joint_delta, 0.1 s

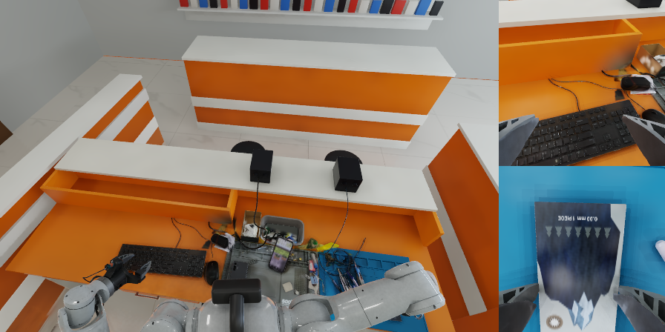R joints -117 26 36 -81 -73 -16 -31, 141 -640 21, 0 0 -100, 13 99 0, 74. L joints 140 -61 -166 -128 -29 45 -69, 255 408 252, 75 -31 -58, -38 -93 1, 79. Camera -102 -41 1229, 65 0 -76, -2 -100 -2

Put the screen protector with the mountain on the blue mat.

R496493505504497498503489
